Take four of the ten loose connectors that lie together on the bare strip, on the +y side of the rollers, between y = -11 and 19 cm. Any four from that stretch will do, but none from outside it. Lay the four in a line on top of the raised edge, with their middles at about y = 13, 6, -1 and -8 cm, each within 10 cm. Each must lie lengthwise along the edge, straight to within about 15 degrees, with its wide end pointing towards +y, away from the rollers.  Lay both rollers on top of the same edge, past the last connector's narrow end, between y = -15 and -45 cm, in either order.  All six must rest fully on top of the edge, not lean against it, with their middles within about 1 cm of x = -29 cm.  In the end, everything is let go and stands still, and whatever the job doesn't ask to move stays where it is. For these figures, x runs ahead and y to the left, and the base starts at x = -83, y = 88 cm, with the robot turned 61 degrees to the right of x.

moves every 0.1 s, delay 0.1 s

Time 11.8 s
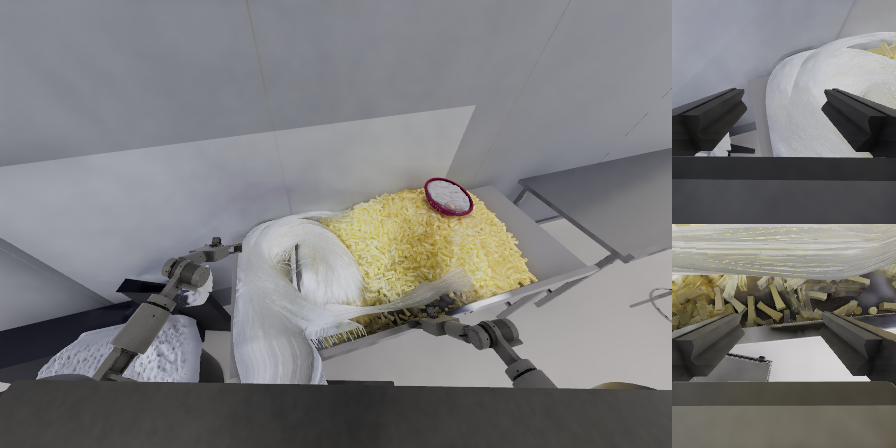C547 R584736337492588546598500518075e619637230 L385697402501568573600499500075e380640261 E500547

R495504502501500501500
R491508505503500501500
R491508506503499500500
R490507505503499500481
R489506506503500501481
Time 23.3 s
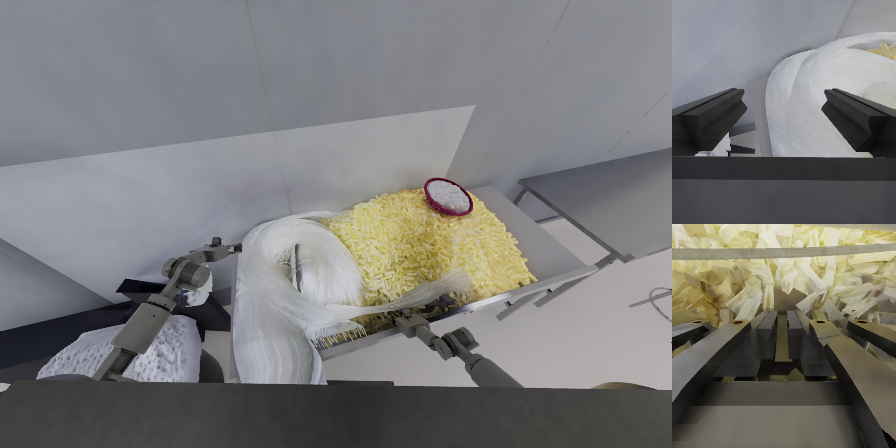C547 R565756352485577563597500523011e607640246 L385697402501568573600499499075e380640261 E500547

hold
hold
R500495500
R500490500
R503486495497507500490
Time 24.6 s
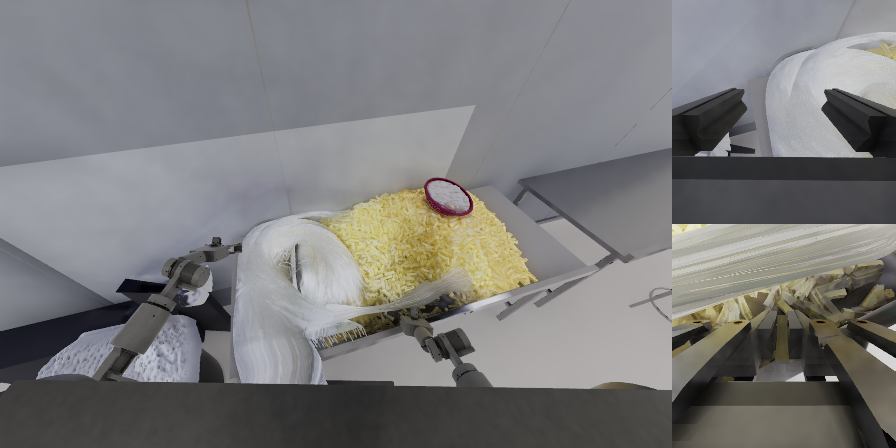C547 R575746344511580558597502478011e583634232 L385697402501568573600499499075e380640261 E500547

R510498495501518500490
R510498496502517499490
R511498497502517499490e500503511
R511498498501517500490
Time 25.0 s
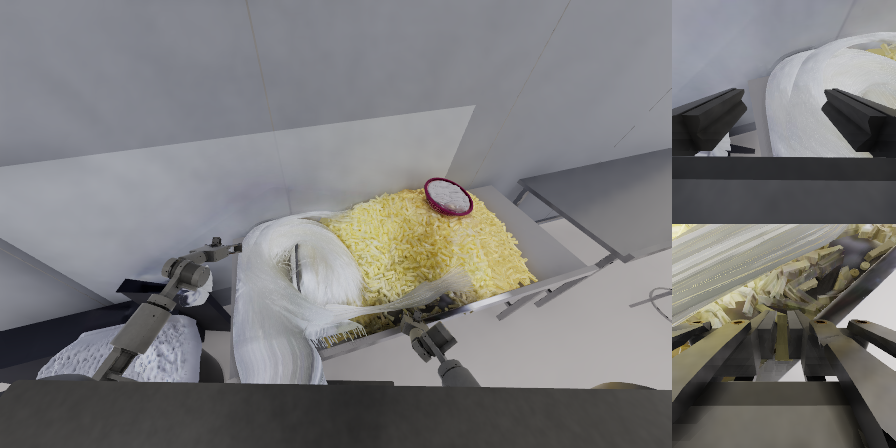C547 R578745342527579555587505450011e578633235 L385697402501568573600499499075e380640261 E500547

R510498498501516500490
R509498498501516499490
R507499499500510499490e505505514
R505498500501509500490e508505514
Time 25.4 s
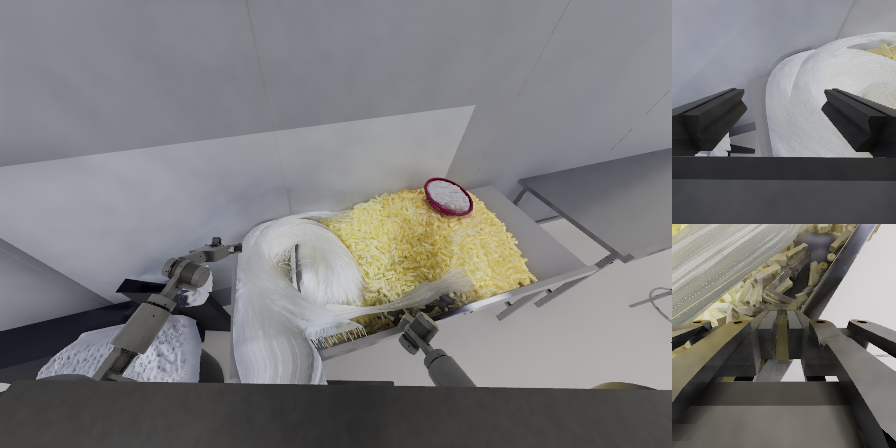C547 R582744341538578549575505434011e576634242 L385697402501568573600499499075e380640261 E500547

R509499498501512500490
R509500497500511499490
R506500499500511500490
R505500499500510500490e506504519
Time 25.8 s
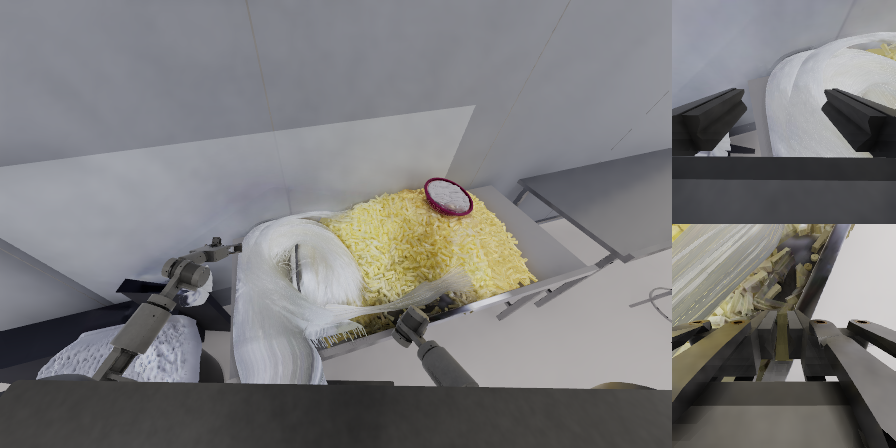C547 R586744340546578542561506421011e577635248 L385697402501568573600499499075e380640261 E500547

R505499499501509499490e510505519
R507499500501508499490
R504499501500507500490
R504500500500507500490
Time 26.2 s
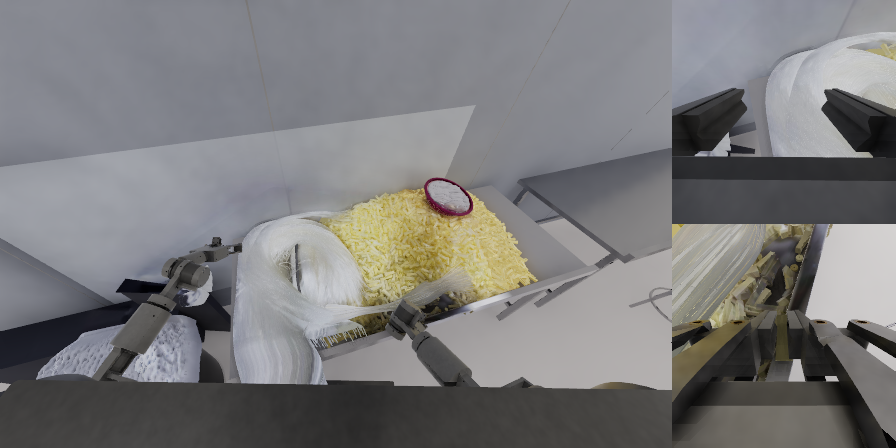C547 R587744339552578536551506414011e578635255 L385697402501568573600499499075e380640261 E500547

R503501499501507500490e505502517
R503501499501507499490e507502517
R505500501500506499490
R503500500500504500490
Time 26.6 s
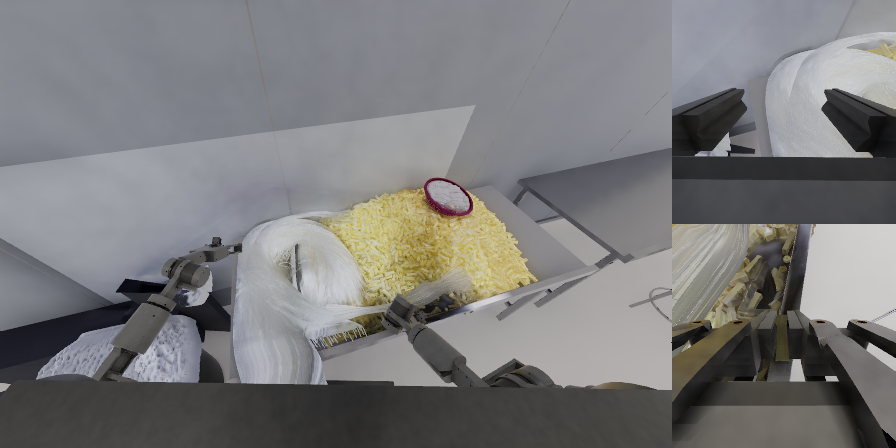C547 R588744339555577531542506410011e578635261 L385697402501568573600499499075e380640261 E500547

R502501500500504500490
R502502500500505500490
R502502501500506500490e502499518
R502502500500505500490e503499518
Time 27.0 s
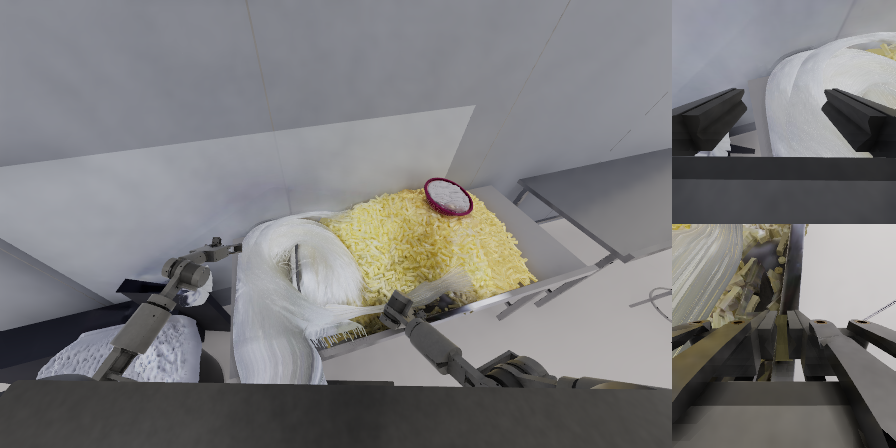C547 R589745338557577526535506406011e577634266 L385697402501568573600499499075e380640261 E500547

R502502501501505499490
R502502500501505499490
R501501501500505500490
hold
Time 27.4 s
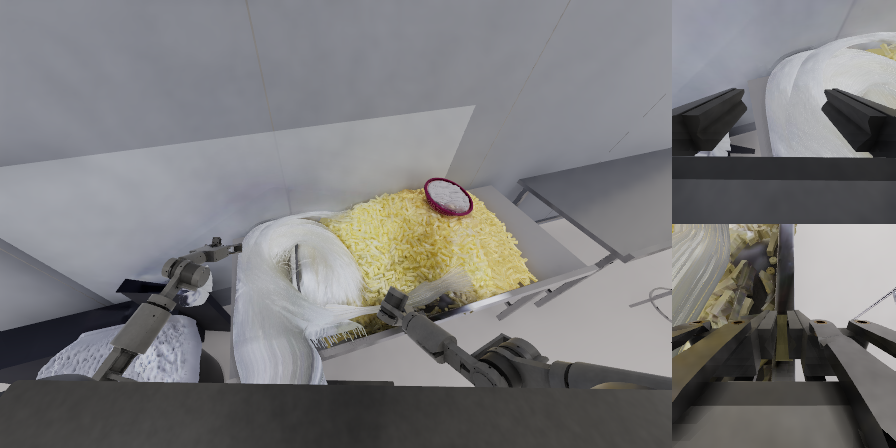C547 R590746338560577523528507404011e577633271 L385697402501568573600499499075e380640261 E500547

hold
hold
hold
R501505499
R501509497
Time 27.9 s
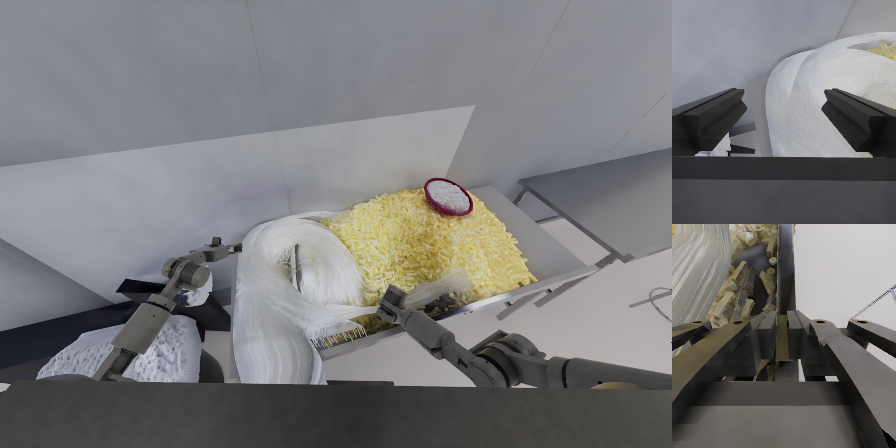C547 R590747338560577522527507404011e576633273 L385697402501568573600499499075e380640261 E500547

R501505499500499499514
R500501500500499499514
R499500501500500500512
hold
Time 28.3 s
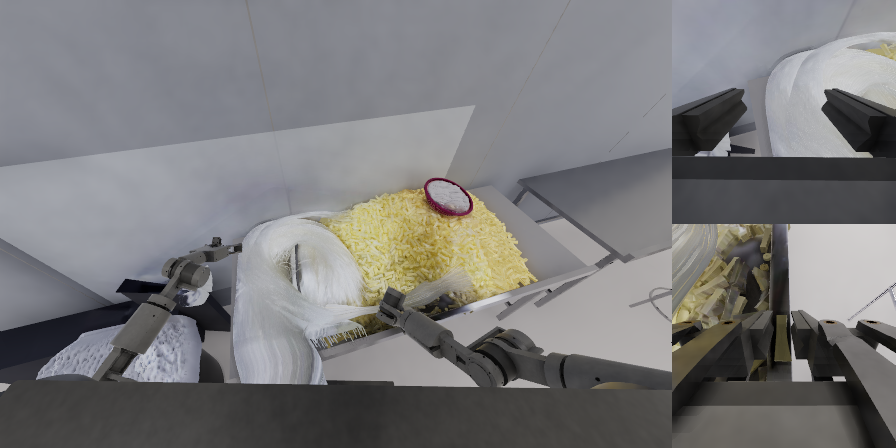C547 R591748337561577522527506404022e576632274 L385697402501568573600499499075e380640261 E500547

R500494500
R500489500e510507489
R496491500500492501500e518512476
R493494498498484502500
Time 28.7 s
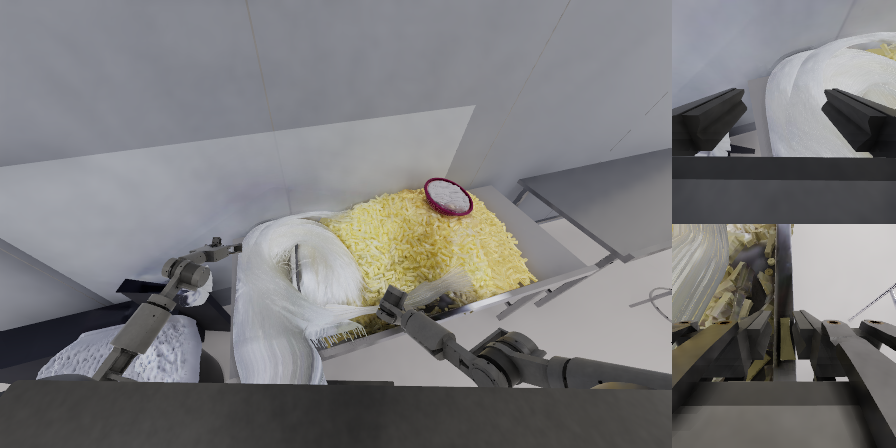C547 R589744339559577526532507406022e579634269 L385697402501568573600499500075e380640261 E500547

R491496498498483502500
R489499497499483502500
R488501497498483502500
R488501498498483501500e527507484
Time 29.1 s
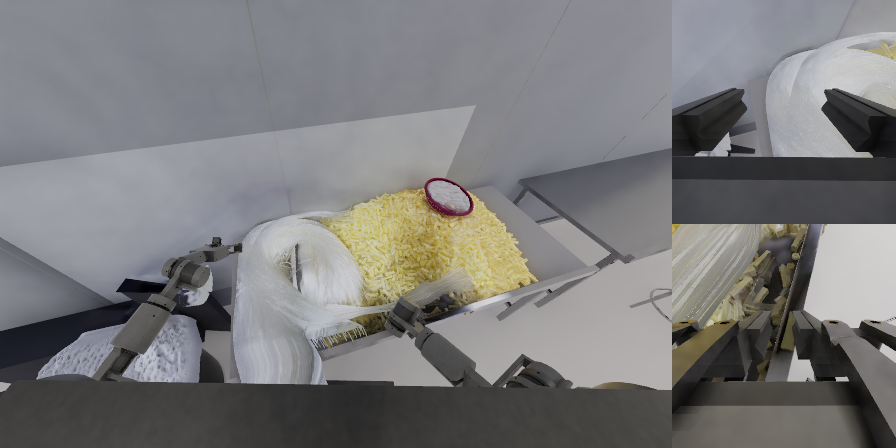C547 R585744338548579538556505417022e588639256 L385697402501568573600499499075e380640261 E500547

R488501499498483501500e529506489
R488501500498482501500
R488502500498482501500
R487502500497483501500
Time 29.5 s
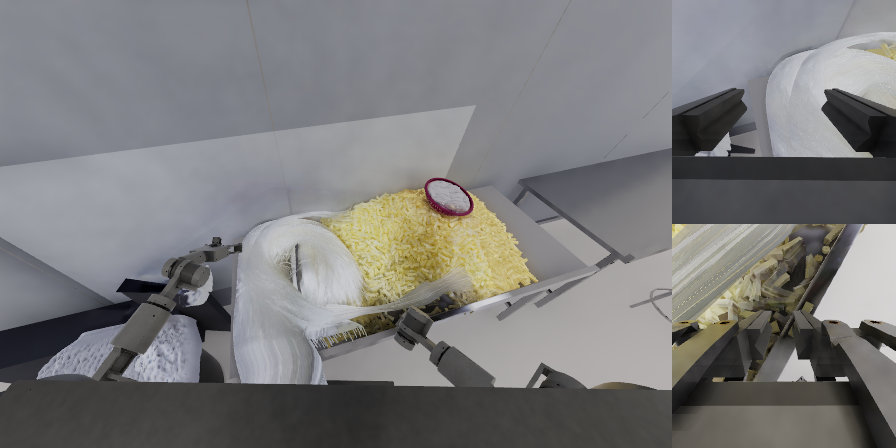C547 R580744338537581546574504433022e597640251 L385697402501568573600499499075e380640261 E500547

R488502501497483501505
R487503501498483501505
R488503500498483501506
R487503500497482501500e526501504
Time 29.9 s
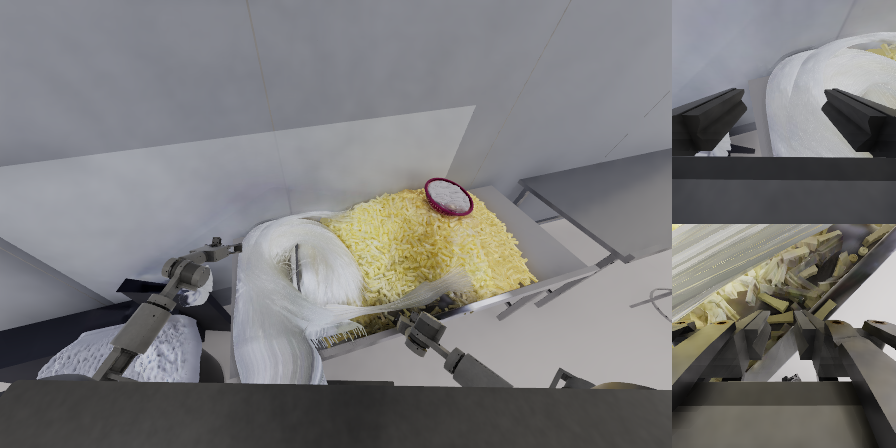C547 R574744339521583551591503458026e607641248 L385697402501568573600499499075e380640261 E500547

R488503500498482500500e525500507
R489503501498482500500
R489504501497484500500
R490503501498485500500
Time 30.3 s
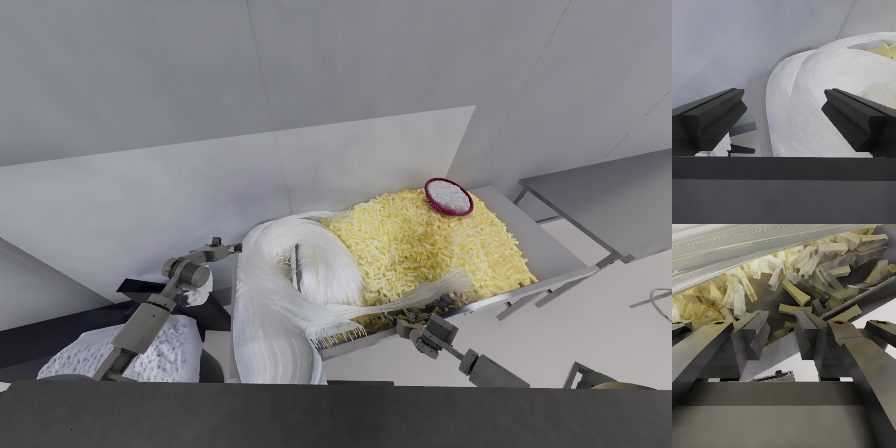C547 R568746338507586551599501484027e617641250 L385697402501568573600499499075e380640261 E500547

R492502501499490500500
R494503500499492499500
R492503500499489499500
R491502500499489500500
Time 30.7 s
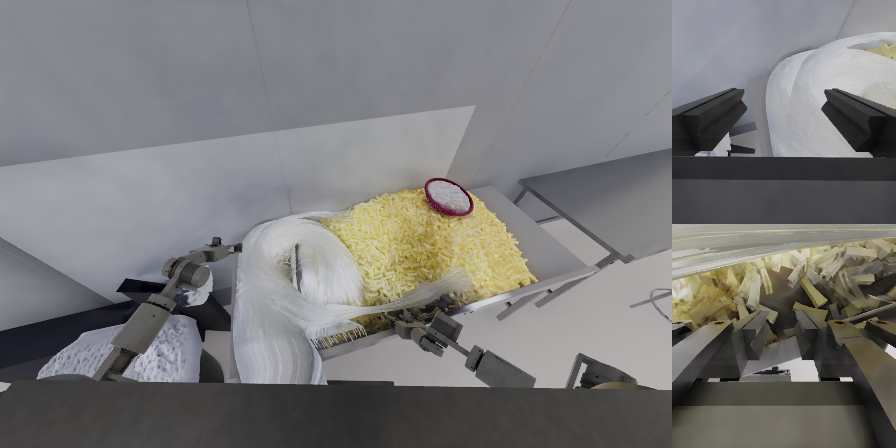C547 R565747339499586551600500501027e622641254 L385697402501568573600499499075e380640261 E500547

R495502501499493500500
R496502501499494500500
R495502501499493500500
R495502501499493500500
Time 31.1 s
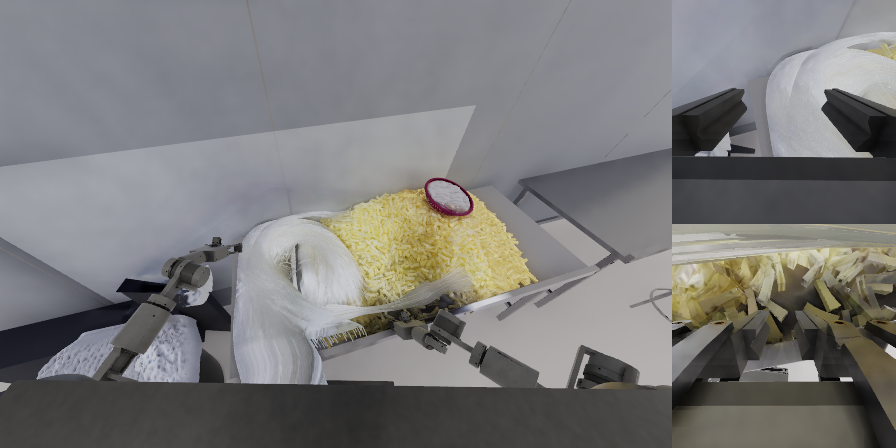C547 R562748339494587549599501512027e625640257 L385697402501568573600499499075e380640261 E500547

R495502501499494499500
R496502501499494499500
R498501501500496500500
R499502501500497500500
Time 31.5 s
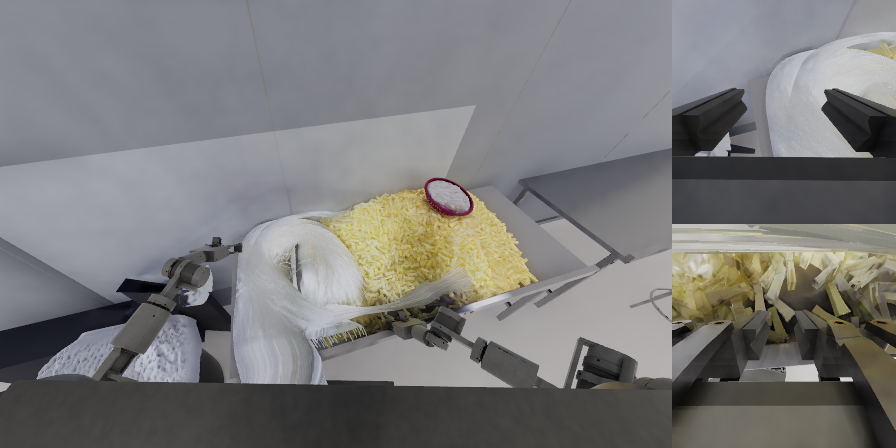C547 R561748339490588547598500520027e627640260 L385697402501568573600499499075e380640261 E500547

R498503501499495500500
R497502501499495500500
R498502501500495500500e502500503
R498502501500495499500
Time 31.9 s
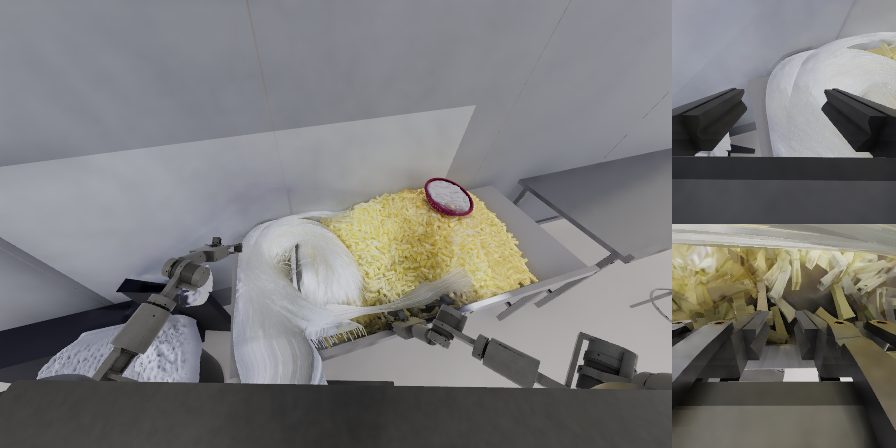C547 R559749339487588546596500529027e629639263 L385697402501568573600499499075e380640261 E500547

R498502500499496499500
R497502501499496500500
R499502501
R500503501
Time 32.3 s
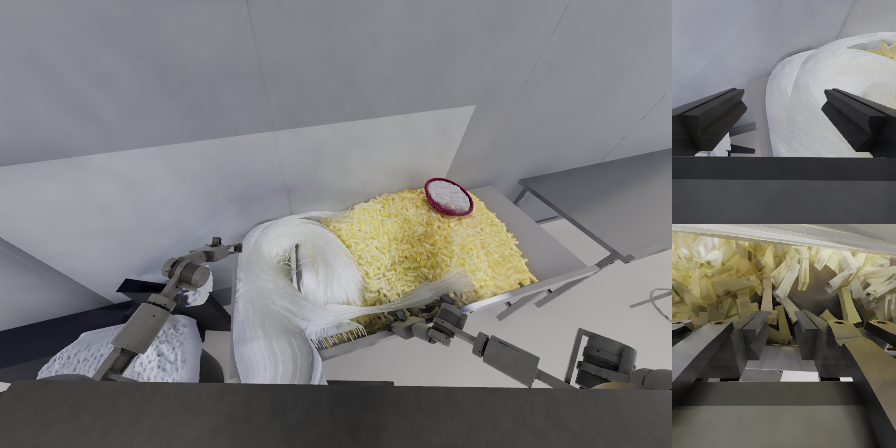C547 R559750339485589544594500533027e629639264 L385697402501568573600499499075e380640261 E500547

R500503501
R500503500
R499503500
R500502501
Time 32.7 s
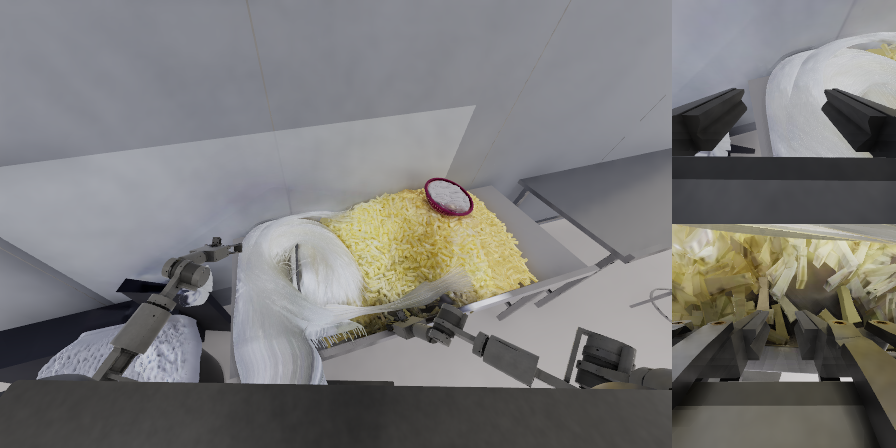C547 R559752339485589544594499533027e629639264 L385697402501568573600499499075e380640261 E500547

hold
hold
hold
R500500500501500500506
R501501498501501500506
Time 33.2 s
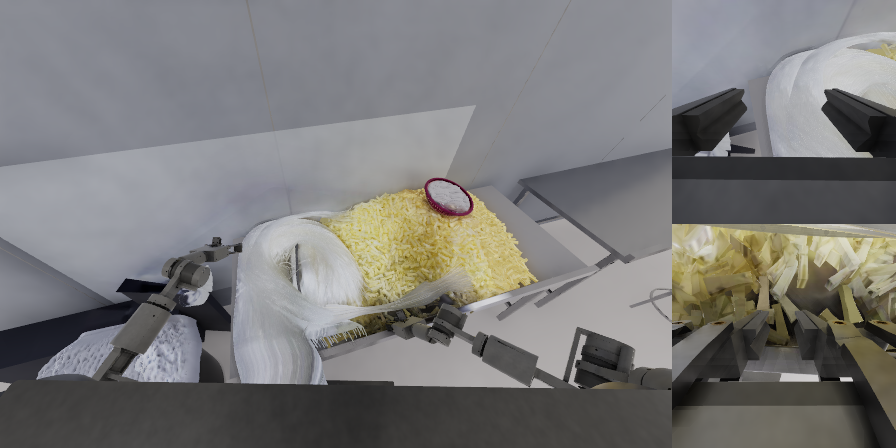C547 R559752340485588545594499533028e629639264 L385697402501568573600499499075e380640261 E500547

R501501498500501500505
R500502499
R500503500
R500503500
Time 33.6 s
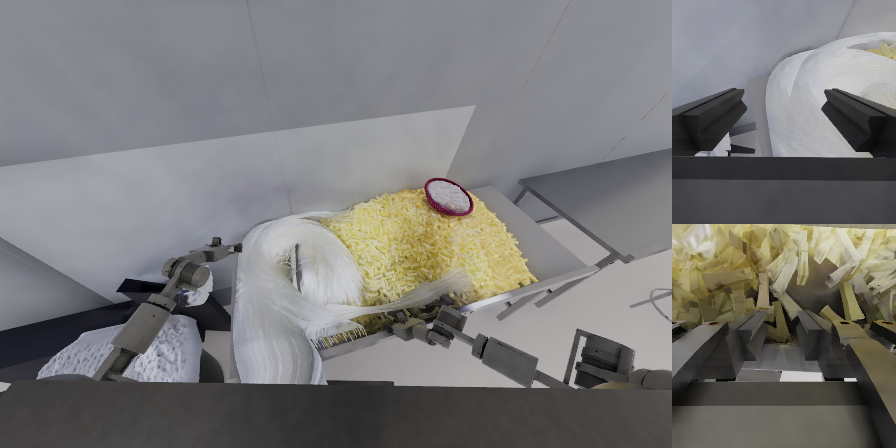C547 R560753338486588544595499532031e628639264 L385697402501568573600499499075e380640261 E500547

R500503500
R500504500
R500504500
R500502500
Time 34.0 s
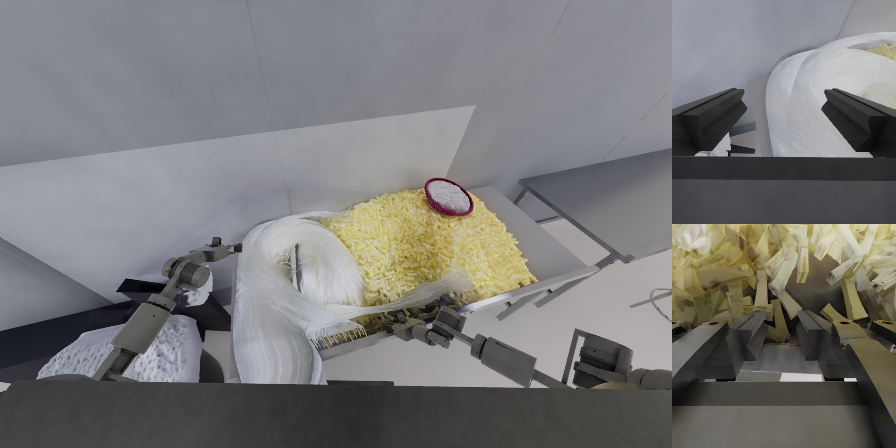C547 R560754339486588544595499532031e628639264 L385697402501568573600499499075e380640261 E500547

R500502500
R500503499
R500503500
R500501500501500500476
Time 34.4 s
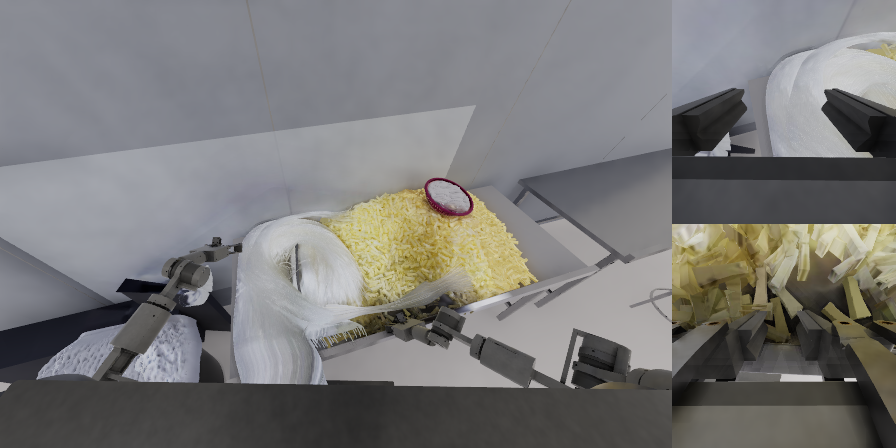C547 R560755339486588544595499532031e627639264 L385697402501568573600499499075e380640261 E500547

R500500500501500500476
R500500500500500500483
R500500500500500500494
R500500500500500500494
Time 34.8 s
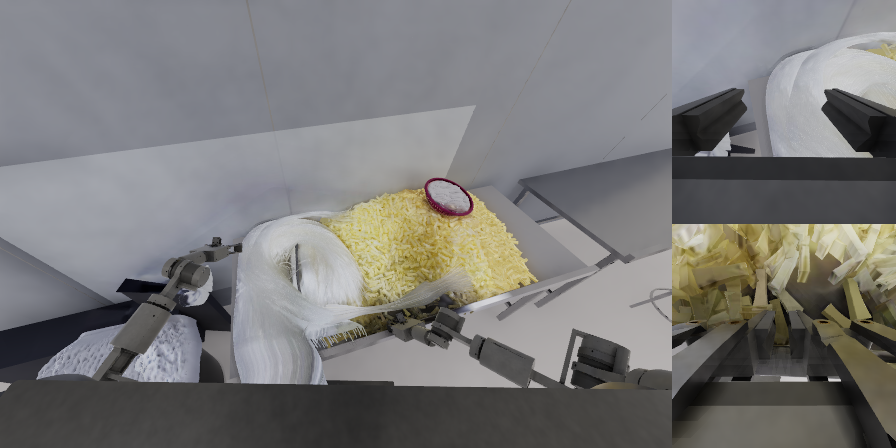C547 R559755339486588545595499532013e627639263 L385697402501568573600499499075e380640261 E500547

R500500500500500500494
R500495500
R500490500
R500489500500508501490
R499489501500516501490
R498490501500517500490
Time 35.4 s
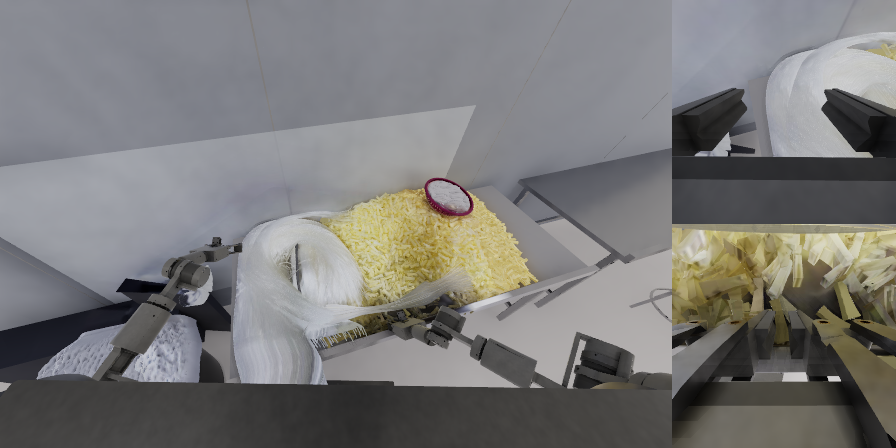C547 R559751339490588547598500521013e624640261 L385697402501568573600499499075e380640261 E500547

R497491500501517500490
R497492498501517501490
R497493498500517501490
R497494497500518500490
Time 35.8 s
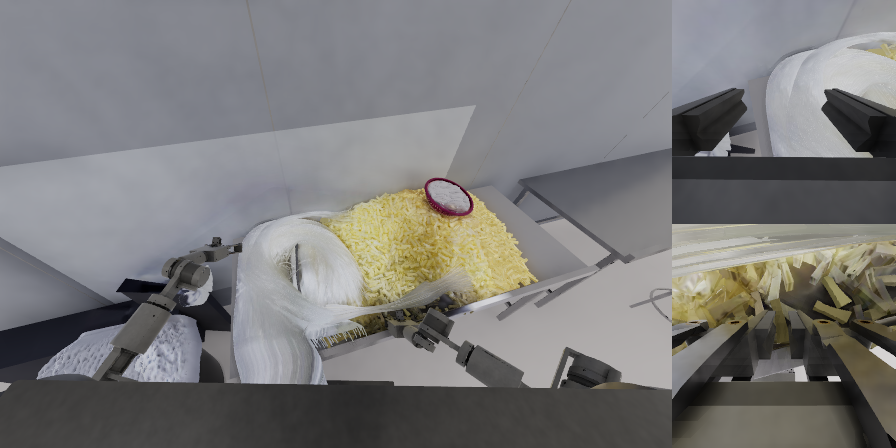C547 R558747338502588548600501494013e613641255 L385697402501568573600499499075e380640261 E500547

R496494497500517500490
R496495496500517501490
R498496495500518501490
R497497494500517500490
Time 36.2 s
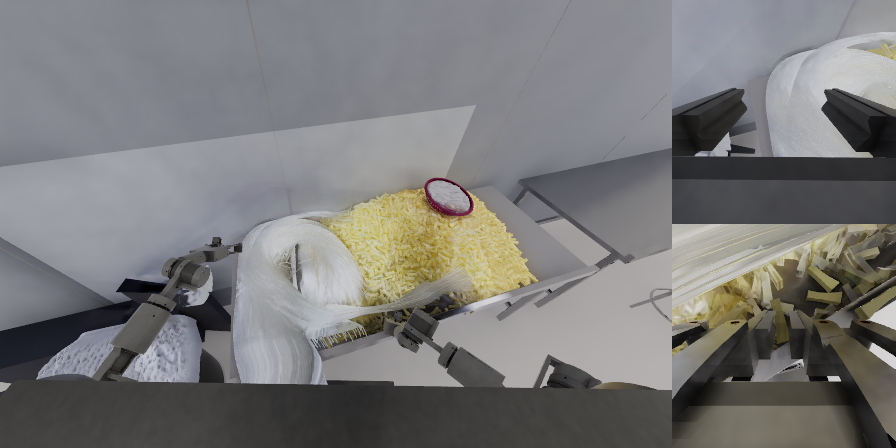C547 R557746337512588546595502470013e603641253 L385697402501568573600499499075e380640261 E500547

R497497495500517500490
R498498494500517501490
R498498494500517501490
R498499494500518501490
